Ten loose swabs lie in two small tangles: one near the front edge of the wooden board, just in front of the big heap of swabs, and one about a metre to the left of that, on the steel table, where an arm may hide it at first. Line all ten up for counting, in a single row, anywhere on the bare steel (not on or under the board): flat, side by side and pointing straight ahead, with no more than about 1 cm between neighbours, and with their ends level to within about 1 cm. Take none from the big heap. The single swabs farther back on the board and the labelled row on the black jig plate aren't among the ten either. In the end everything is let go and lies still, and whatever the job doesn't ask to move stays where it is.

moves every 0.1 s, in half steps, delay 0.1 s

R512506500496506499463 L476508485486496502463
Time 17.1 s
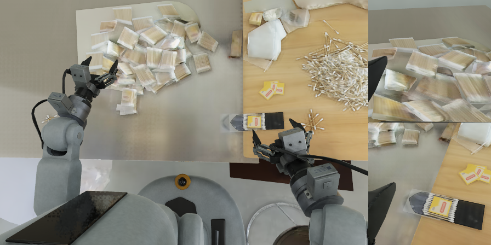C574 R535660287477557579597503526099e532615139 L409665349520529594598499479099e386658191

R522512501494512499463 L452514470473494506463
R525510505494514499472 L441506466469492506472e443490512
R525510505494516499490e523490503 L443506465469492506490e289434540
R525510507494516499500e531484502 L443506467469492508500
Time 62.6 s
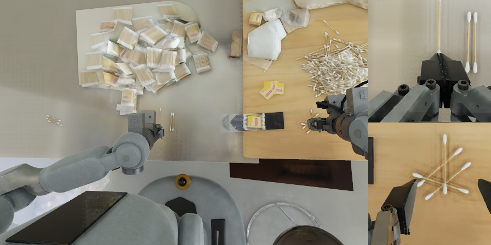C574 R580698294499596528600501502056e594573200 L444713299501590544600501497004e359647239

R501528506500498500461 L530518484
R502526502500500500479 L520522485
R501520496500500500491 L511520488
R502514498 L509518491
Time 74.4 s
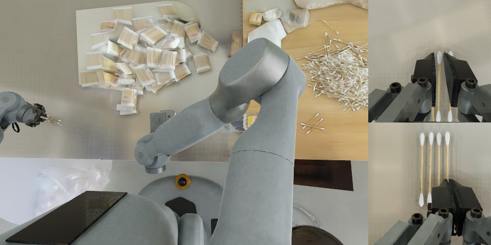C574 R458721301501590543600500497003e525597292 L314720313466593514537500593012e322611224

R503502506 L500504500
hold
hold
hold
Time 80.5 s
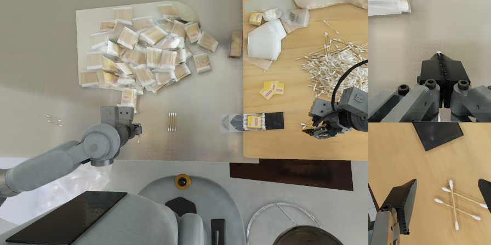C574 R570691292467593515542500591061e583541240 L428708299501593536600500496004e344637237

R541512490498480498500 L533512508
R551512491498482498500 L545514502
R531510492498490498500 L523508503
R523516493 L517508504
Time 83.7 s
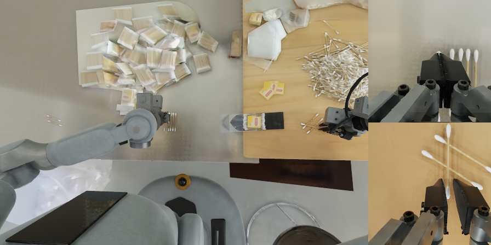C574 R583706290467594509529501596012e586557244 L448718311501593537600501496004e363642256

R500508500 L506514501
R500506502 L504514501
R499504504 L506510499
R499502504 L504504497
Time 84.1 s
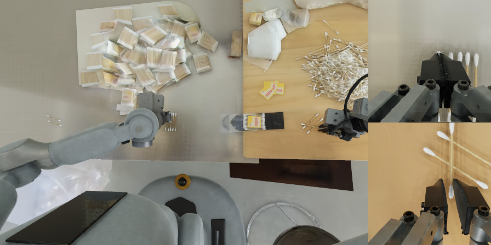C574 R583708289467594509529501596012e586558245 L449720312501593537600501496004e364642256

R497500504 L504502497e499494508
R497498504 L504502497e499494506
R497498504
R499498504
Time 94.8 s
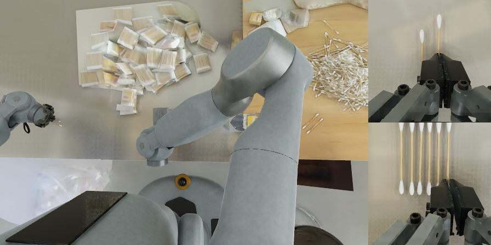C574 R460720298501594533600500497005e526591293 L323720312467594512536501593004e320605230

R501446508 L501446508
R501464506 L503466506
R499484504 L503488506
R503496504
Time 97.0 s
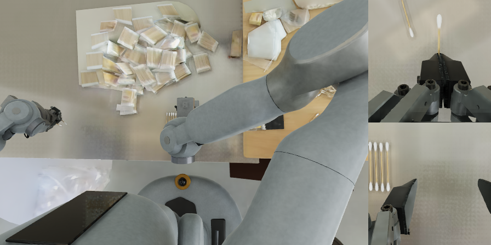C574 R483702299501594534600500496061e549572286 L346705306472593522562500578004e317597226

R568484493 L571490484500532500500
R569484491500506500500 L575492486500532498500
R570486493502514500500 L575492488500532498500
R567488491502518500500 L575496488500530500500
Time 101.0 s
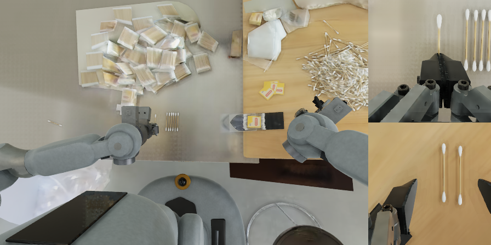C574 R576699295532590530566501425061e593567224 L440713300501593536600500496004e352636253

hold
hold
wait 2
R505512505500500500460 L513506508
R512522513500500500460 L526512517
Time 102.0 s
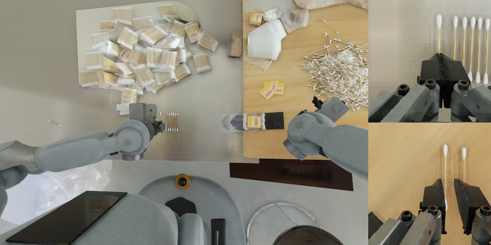C574 R577704296532590529567500426013e592567231 L444716303501593536600500497004e356638255

R502512502 L509514505e507492519
R500512502 L507512505
R500510502 L504510501
R500508502 L506510501
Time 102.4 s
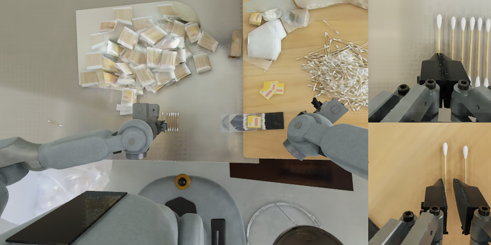C574 R578707296532590529567500425012e591567233 L445719303501593536600500497004e358638257

R500508502 L506512501
R500510502 L506512499
R500506502 L504508497e503496510
L503504496e501494510
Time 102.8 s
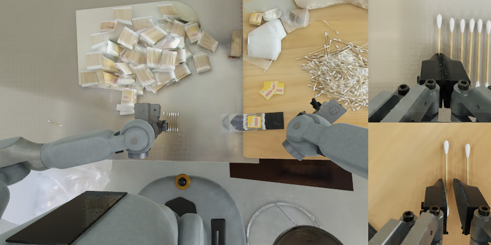C574 R578708297532590530567501425012e591568235 L446721304501593536600500497004e359638258

hold
hold
hold
R500502500498500500493 L502498502500500500505
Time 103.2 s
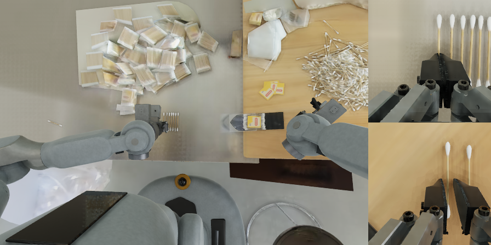C574 R578708297532590530567501425012e591568235 L446721303501593536600500497004e359637259

R500502498498500500493 L502500502500500500505
R500502498500500500495
hold
hold
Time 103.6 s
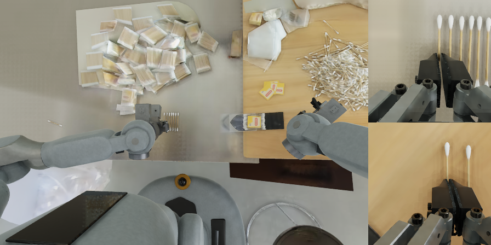C574 R578709297532590529566500425003e590568236 L446721304501593536600500497007e359637259

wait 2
L500500500
hold
R500484500 L500484500
R500468500 L500466500
R501452506 L502452500
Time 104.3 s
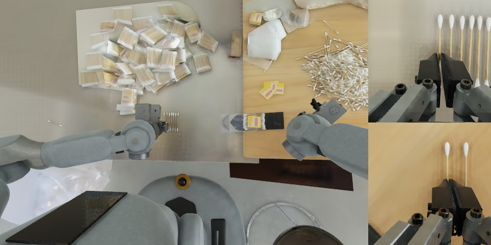C574 R578708295532590528567500425003e591568234 L446720303500593536600501497007e359637259

R498444512 L502448502e491478521
R497462510 L502468500e494482517
R497482510 L501486504
R501492510 L496502499
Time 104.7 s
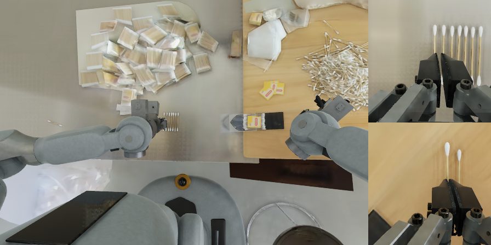C574 R577701296532590529567500425003e593567226 L447712304501593536600500497007e358634262

R503492510 L498502498
R503492510
R501496506
R501498504
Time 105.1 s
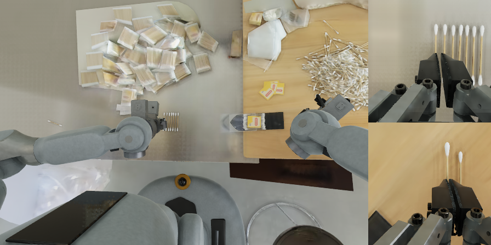C574 R578700296532590529567500425003e593566226 L447712304501593536600500497007e358634262

hold
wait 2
R474494501500498500500 L475488491500500500540
R448492503 L448476487500500500540
R428494502498488500500 L435472484500502500540
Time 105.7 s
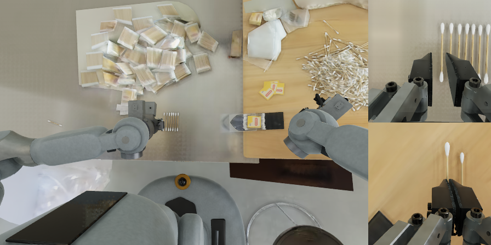C574 R575699297533590530566501425003e592566228 L443711303500593536600501497026e354632261

R427500494498480500500 L442474488500502498526
R430502489498478500500 L440476490500502498515
R429504485496478501500 L436478492500500498506e441450478
R430504487496478501500 L437480494e442448475
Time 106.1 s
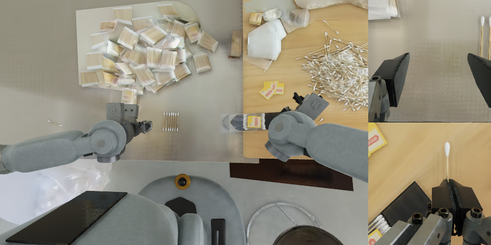C574 R562697299529589534575501434003e590565236 L429707300501593536600500497060e342625255

R430506489496480501500 L435482497
R430506489498480500500 L435486497
R428504491498478500500e485508538 L433486499
R428506487496478501500e485510536 L434486501500490500500
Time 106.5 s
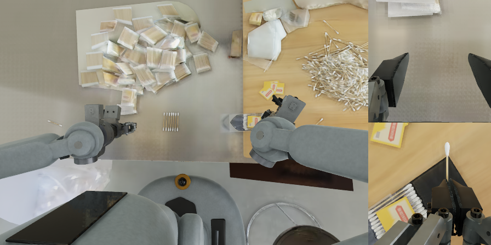C574 R549696299524589538584500445003e587564244 L415705299501594535600500497061e331615248

R428508491496478503500 L432488501500478500500
R428508491498478502500 L434490503502472500500
R430508491498480500500 L431494499500470500500
R428510489496480501500 L431494499500468500500
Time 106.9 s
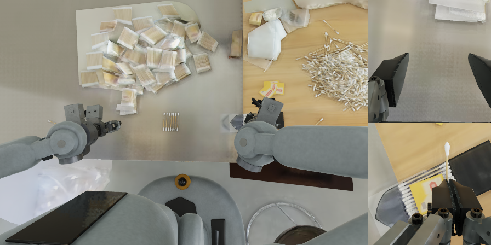C574 R535697299518589541591500458003e583565252 L400703299495593535599500513061e324607241

R428510491498478500500 L430494503500468500500
R430512491498478500500 L430496503500470500500
R432514489496478501500e475524536 L428498506500470500500
R432512491498478500500e476526533 L428500506500468500500
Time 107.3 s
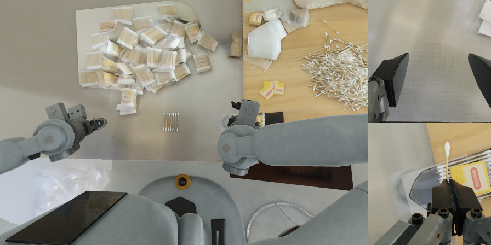C574 R522697300512590543596500472003e577567262 L386702299488594533594500534061e320602236

R430514489498480500500 L428500508500468502500
R428514489498480500500 L428500508500468502500
R430514491498480502500 L426502506500468500500
R434516493498480500500 L424502508500468500500
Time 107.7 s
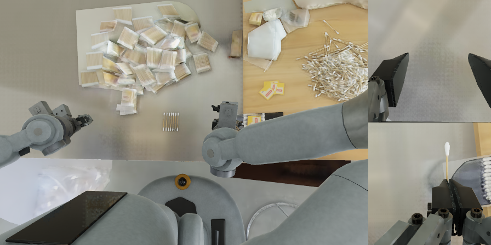C574 R508699300506589544599500486003e570571270 L372702300480594529584500555061e318598232

R434518493498480500500 L425502510500468500500
R432520493498488500500 L427504510502468500500
R434522493 L425504510500468502500
R432522493 L426506508500468502500
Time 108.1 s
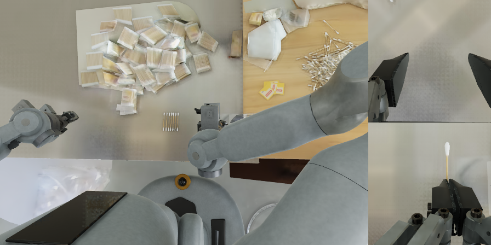C574 R495701300502589545600500496003e561575278 L357703301475594524569500572061e316594229

R434524493 L425506512500468502500
R434526493 L423508512500468500500
R436528492 L425510514500468500500
R460520491 L451504511502482502500e501506494
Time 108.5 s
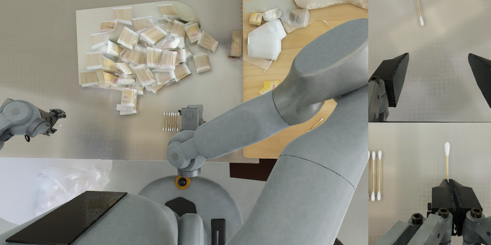C574 R484704300502589545600500496003e551581285 L345704302470594518554501584061e316593228

R466520490 L461508509502484502500e501510496
R467522492e456514518 L464512505500482500500
R460522491e452514521 L459512508500480500500
R477516493 L473506506500488500500
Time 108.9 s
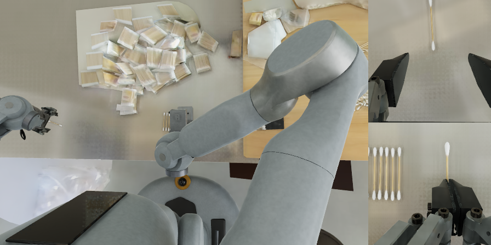C574 R475707300501589545600500496003e543585289 L334706304467593514540501592061e316594227

R485518492 L483512506
R483520490 L489516506500498500500
R481518490 L490518501
R485514490 L492516501
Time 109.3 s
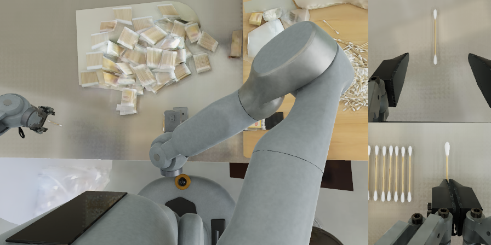C574 R471710301501589545600500497003e538587291 L330708305466593513536500593061e316595228

R487514490 L492514501500498498500
R488514489 L494512501
R488514489e482506504 L492512501
R488514489e482506504 L494512503
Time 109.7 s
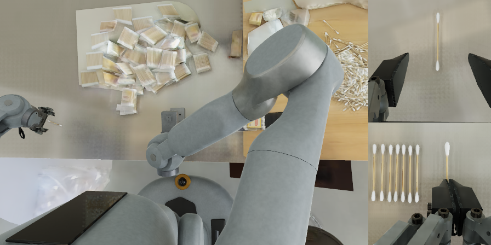C574 R469711301502589545600500496003e535589291 L329711305466593512535500594061e317595228

R491510491 L498510500
R497508492 L502506500
R499508490 L504502499
R499508490
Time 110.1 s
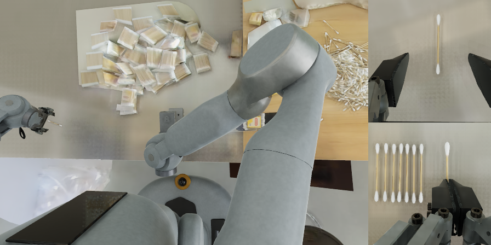C574 R468712301502589545600500496003e533589292 L328712305466593512535500594061e317596228

R498506488
R499504492
R499502496
R499502496
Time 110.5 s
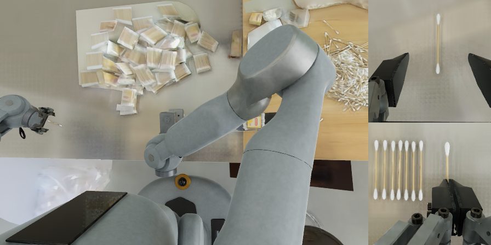C574 R468712300502590544600500496003e533590292 L328712305467593512535500594061e317596228

hold
hold
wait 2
R489506510 L492510503500498500460
R480512519 L485522506500498500460
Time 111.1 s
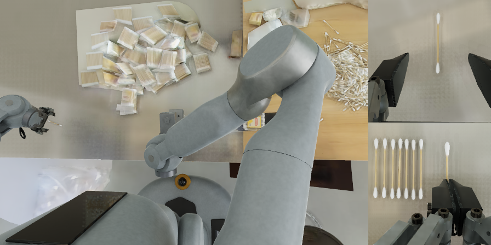C574 R467713300502590544600500496003e533590292 L328712306467594512535500594056e317596228

R479518523 L482528504500500500460
R486520518 L486526500498500502479
R493516511 L492518499498500502491
R495514507 L496514501
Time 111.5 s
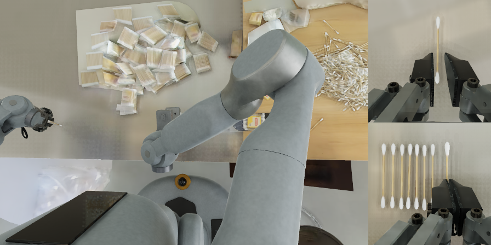C574 R464716303501590544600500496003e530593292 L326717307467594512535500594014e318599230

R495514505 L494512499
R497514504 L496514499
R499510504 L496510499
R499510504 L496510499
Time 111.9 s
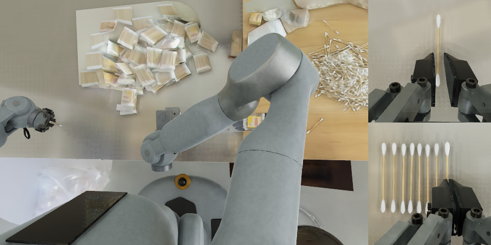C574 R463719303501590544600500496003e529594292 L326719307467594512535501594013e318600230

R496512503e488498504 L496512501
R498512502e488498504 L496512499
R501506504 L496506499
R503500508 L496502499
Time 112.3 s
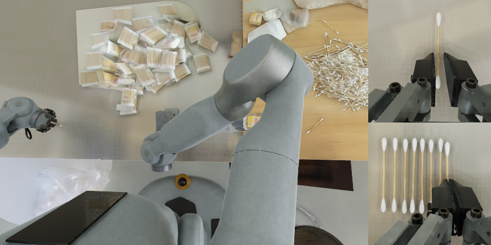C574 R462721303501590544600500497003e527595292 L326721307467594512535501594013e319601231

R503500504
hold
R503500504
R503498504
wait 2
R500500502498500500505 L500500500500500500492
R500500502498500500505 L500500500500500500492
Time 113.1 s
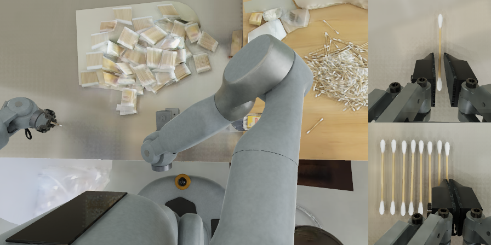C574 R462721303501590543600500497004e527595292 L325721307466593512535501594011e319601231

R501498504
R501498504
hold
hold
hold
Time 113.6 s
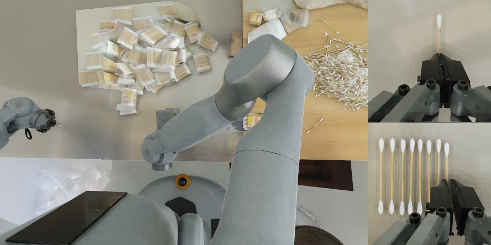C574 R463721303501590543600500497006e527595292 L325721307466593512535501594004e319601231

hold
R500482502 L500484500
R500466500 L500468500
R498454500 L500454502
R497452496 L503448508
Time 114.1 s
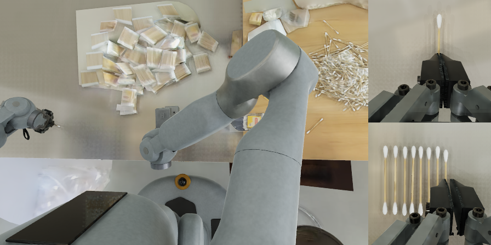C574 R463717304501590543600500496006e528592292 L325718306466593511535502594004e318599230

R498470498 L505466505
R497488496 L505486505
R501500496 L502496502
hold
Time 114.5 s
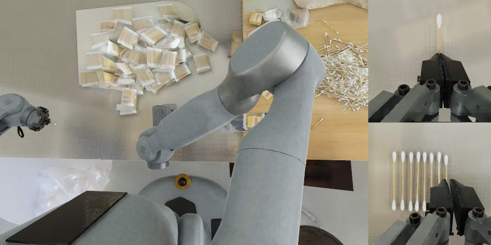C574 R462712304501590543600501496006e530589293 L325713306466593512535501594004e317596229

hold
hold
R526486497500500500540 L526486495
R550472493500500500540 L549476489500504500500
R564466493500500500540 L565474491502518498500
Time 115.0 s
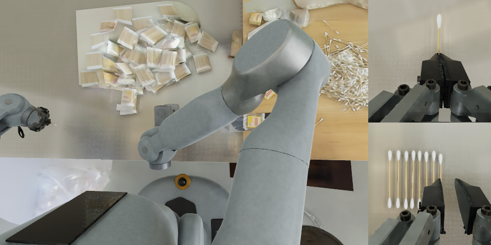C574 R466710303501590543600500496025e532587292 L328711305466593511535502594004e317596228

R561468490500498500527 L565476491502528498500
R563472490500498500515 L563480490500532500500
R565476489500500500507 L569484491500532500500
R565478489 L569486491500532500500
